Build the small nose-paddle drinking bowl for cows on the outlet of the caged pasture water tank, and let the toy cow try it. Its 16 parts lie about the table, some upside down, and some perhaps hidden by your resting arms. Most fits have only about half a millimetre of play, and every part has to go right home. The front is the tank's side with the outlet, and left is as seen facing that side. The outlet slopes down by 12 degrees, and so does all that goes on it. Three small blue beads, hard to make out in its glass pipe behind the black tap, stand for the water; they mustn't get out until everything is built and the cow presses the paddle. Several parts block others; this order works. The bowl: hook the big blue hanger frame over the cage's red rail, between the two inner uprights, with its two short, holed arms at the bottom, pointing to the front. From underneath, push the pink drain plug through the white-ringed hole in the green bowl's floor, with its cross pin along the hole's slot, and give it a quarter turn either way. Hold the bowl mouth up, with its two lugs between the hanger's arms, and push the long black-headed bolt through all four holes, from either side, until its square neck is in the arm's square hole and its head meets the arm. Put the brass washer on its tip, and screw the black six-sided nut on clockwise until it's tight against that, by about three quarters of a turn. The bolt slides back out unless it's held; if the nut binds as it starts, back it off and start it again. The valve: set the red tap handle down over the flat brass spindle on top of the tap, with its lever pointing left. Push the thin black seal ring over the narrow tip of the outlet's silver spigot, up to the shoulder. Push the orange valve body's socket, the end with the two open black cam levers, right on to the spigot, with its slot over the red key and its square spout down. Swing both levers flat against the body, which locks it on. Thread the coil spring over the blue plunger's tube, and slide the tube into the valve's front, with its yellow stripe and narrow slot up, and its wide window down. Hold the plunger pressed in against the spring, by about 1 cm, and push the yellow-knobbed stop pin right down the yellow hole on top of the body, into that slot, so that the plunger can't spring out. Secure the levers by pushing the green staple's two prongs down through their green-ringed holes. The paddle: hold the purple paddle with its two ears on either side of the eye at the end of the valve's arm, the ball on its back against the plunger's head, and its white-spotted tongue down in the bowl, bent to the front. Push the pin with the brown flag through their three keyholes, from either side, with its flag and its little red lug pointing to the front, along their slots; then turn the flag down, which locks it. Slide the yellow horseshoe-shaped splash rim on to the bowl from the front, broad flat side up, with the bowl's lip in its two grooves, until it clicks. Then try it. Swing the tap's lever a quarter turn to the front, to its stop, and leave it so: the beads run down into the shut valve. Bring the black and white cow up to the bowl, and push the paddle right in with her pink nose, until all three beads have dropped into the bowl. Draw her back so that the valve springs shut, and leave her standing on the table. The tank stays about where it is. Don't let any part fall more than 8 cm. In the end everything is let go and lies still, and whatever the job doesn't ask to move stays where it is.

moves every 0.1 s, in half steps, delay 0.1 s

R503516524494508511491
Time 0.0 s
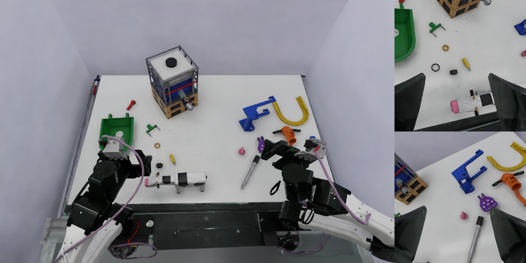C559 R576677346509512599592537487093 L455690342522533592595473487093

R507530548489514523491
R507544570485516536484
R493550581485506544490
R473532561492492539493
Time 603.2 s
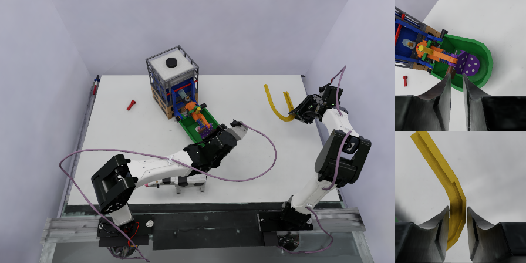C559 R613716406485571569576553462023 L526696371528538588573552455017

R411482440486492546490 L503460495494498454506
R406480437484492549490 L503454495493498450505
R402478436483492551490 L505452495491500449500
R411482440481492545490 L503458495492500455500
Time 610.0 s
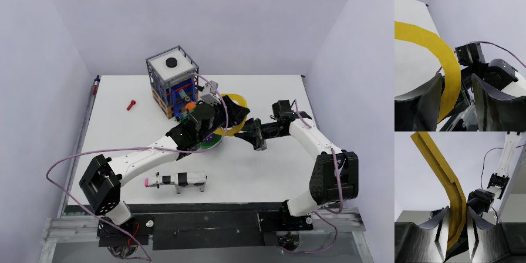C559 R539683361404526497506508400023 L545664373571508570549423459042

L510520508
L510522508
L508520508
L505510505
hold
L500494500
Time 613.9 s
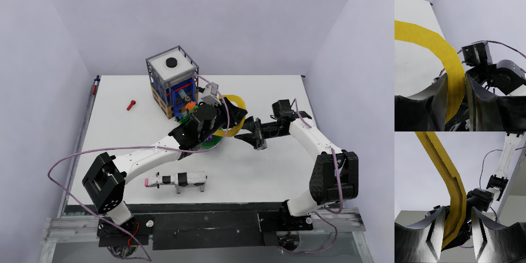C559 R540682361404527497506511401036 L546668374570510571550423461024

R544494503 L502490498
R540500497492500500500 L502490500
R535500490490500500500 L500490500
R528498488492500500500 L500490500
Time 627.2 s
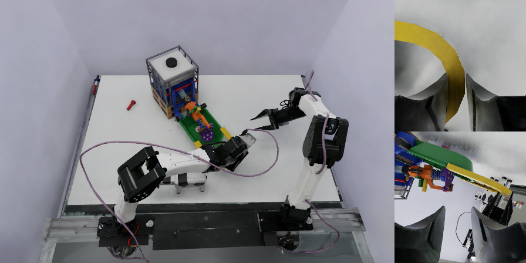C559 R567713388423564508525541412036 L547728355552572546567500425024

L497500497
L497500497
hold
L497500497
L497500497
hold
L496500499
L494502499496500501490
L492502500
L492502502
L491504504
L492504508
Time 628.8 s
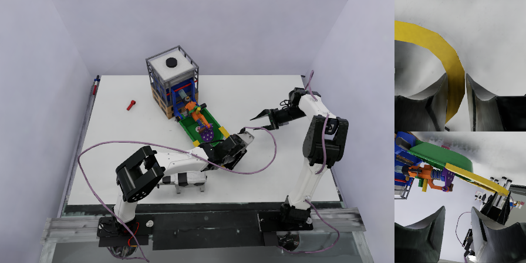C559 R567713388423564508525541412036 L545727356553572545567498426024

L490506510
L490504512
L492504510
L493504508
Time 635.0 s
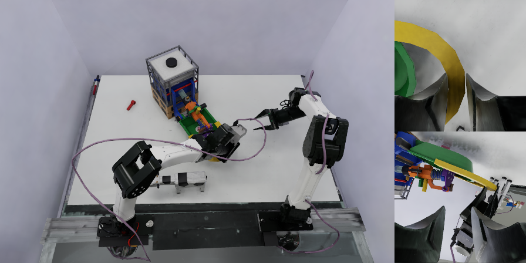C559 R567713388423564508525541412036 L541728362555573539564493424024

L493500522502496502490
L491500523
L489500525
L488500527
L487500532
L485500534
L485500534
L485500534503496503490
L485500534503494503490
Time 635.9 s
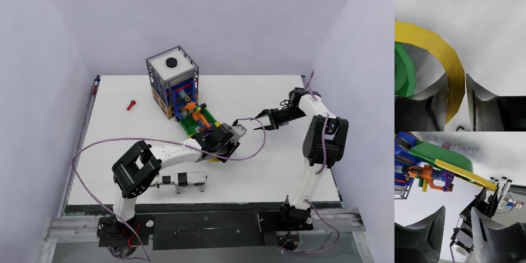C559 R567713389423564508525541412036 L541728362556573538564492423024

L485500534503494503490
L485500534505494503490
L485502534505494503490
L487502532505494503490
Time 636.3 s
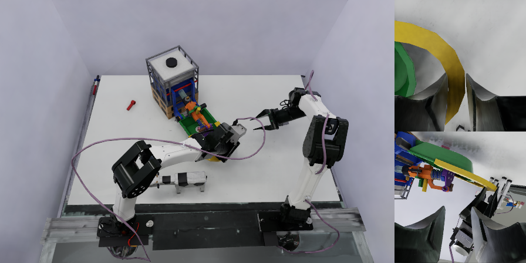C559 R567713389423564508525541412036 L541728362556574538564491423024

L487502532505494503490
L487502532505494505490
L487502532505494505490
L487502532505494505490
L487502532505494505490
L487502532507494505490
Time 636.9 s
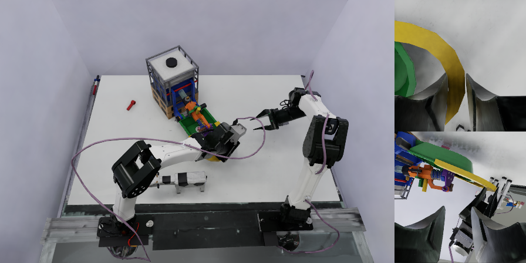C559 R567713389423564508525541412036 L541727362556574537564491423024

L491502525505496503490
L493502516502498502490
L497502507
L500502500500500500490
L500502500500500500514
L500502500500500500509
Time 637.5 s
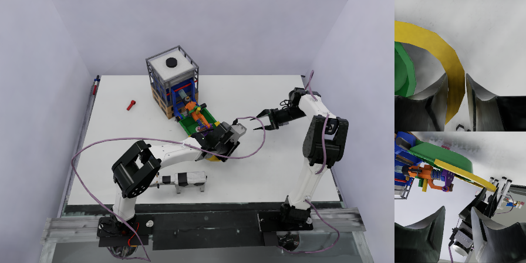C559 R567713389423564508525541412036 L541727362556574537564490423024

L500502500500500500508
L507500494
L507500496
L507500496
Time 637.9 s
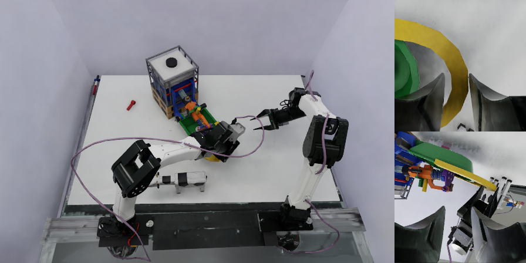C559 R567713389423564508525541412036 L540728363556574537564490424033

L498488490
L488476484
L474458473
L459440464
L462442467
L474456475
L486478483
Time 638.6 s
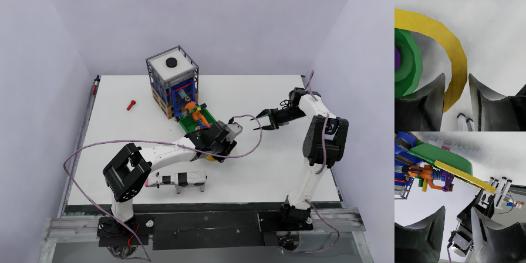C559 R567713389423564508525541412036 L535721360556574539565491424033

L495492485
L500490484
L505484487499504496500
L508484488501504494500
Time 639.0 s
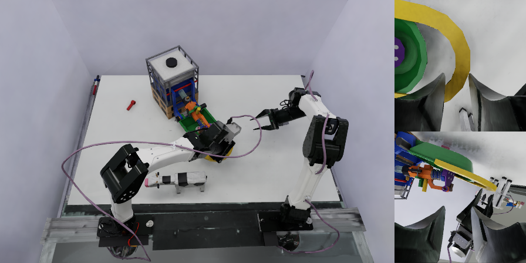C559 R567713389423564508525541412036 L534722360553575539566492425033

L508482488501504494500
L508484490501504494500
L509488496
L508496498
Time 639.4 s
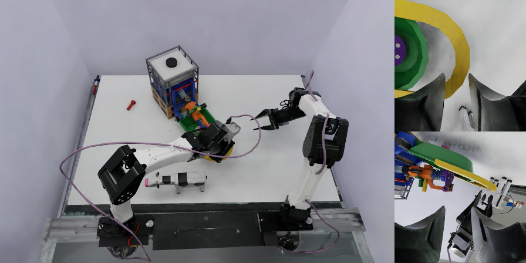C559 R567713389423564508525541412036 L533720359554574539565492425033

L508500498
L506500499
L504500501
L504500501
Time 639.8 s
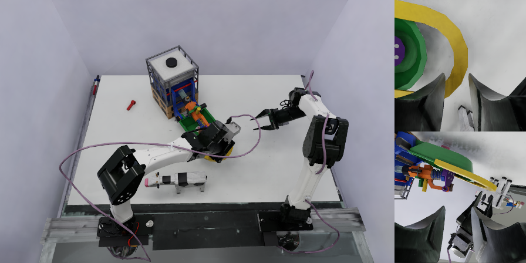C559 R567713389423564508525541412036 L533720359555574538565491424033

L504500501
L504502501
hold
hold
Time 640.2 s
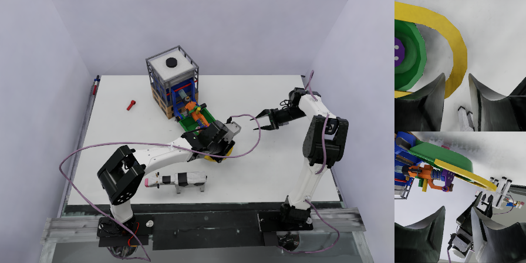C559 R567713389423564508525541412036 L534719359556574538564491424033

hold
hold
L500504498
L523500483500500502468
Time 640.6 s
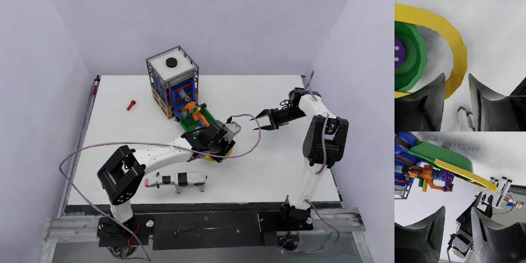C559 R567713389423564508525541412036 L534719359556573539564491424033

L548494465502502502468
L562490457504502501480
L550506475502496500500
L526524496498490500500
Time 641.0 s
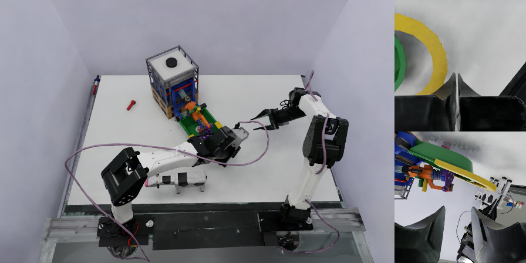C559 R567713389423564508525541412036 L543719351559572536559491420000

L502544520498486500500
L494554530498486500500
L488548531500490502500
L485538534500490502500
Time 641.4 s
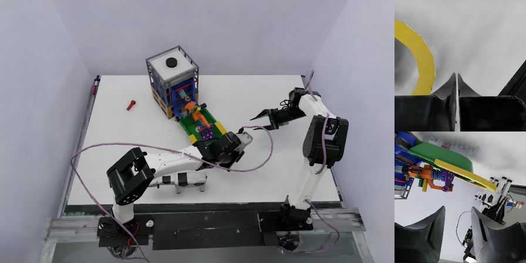C559 R567713389423564508525541412036 L543725351558573536561490421000

L486520538502492500500
L484512538502494500500
L485510534500494502500
L484512530
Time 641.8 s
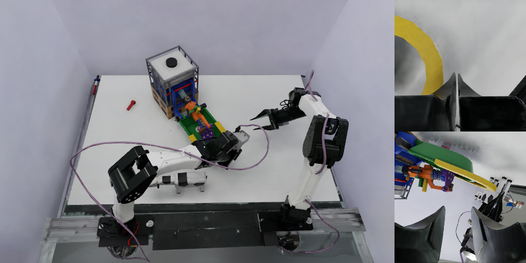C559 R567713389423564508525541412036 L542725355558572538564490423000

L485514524
L487512523501498504500
L487512523
L487512523501496504500
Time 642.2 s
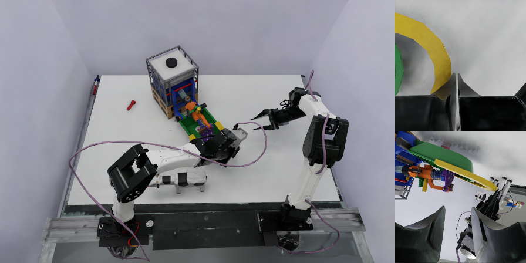C559 R567713389423564508525541412036 L541726357557572539564490424000

L487512525501496504500
L486512530503496505500
L483512533503496505500
L482510537503494505500
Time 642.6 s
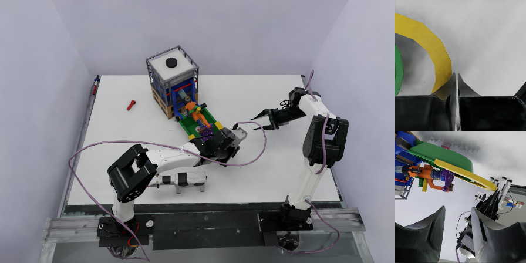C559 R567713389423564508525541412036 L541726357558572538563490423000

L479510542503494505500
L477510544503494505500
L474510549506492507500
L470510552506492507500
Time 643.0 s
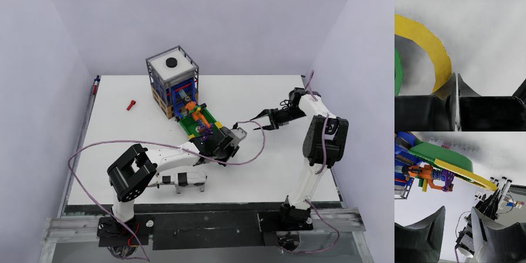C559 R567713389423564508525541412036 L541726357559572535562487422000

L471510554508490508500
L470510552508488508500
L470510552510488510500
L470510552510488510500
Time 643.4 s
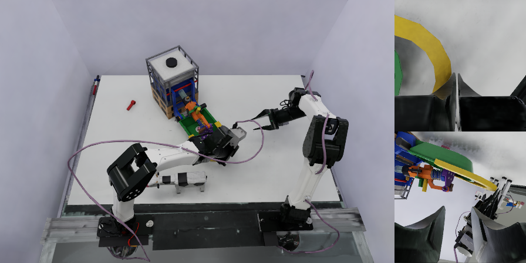C559 R567713389423564508525541412036 L541726357560572534560486421000

L470510552510488510500
L470510552510486510500
L472510551510486510500
L472508549510486510500
L478506531506488509500
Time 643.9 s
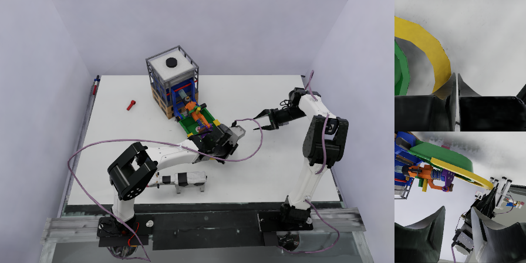C559 R567713389423564508525541412036 L538727364557572539564490424000

hold
L517496474498506498500
L520496469495508495500
L518496471493508495500
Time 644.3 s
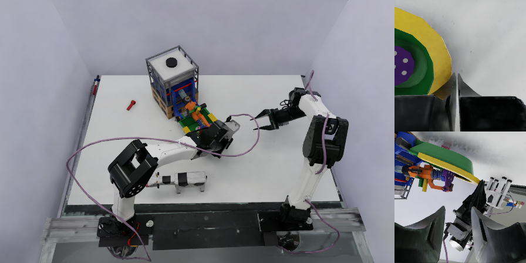C559 R567713389423564508525541412036 L535728368552573545569496427000

L517496474493508495500
L515496476492508493500
L513494485494506493500
L510492490497504495500
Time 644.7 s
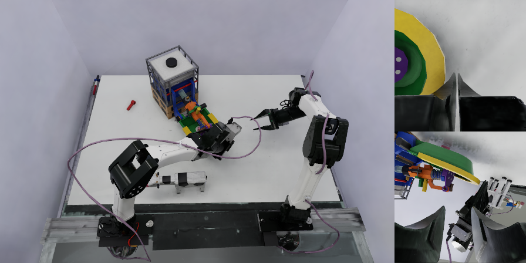C559 R567713389423564508525541412036 L536728365553574542567495426000

L507492494
L503492497
L502492500
L500494502
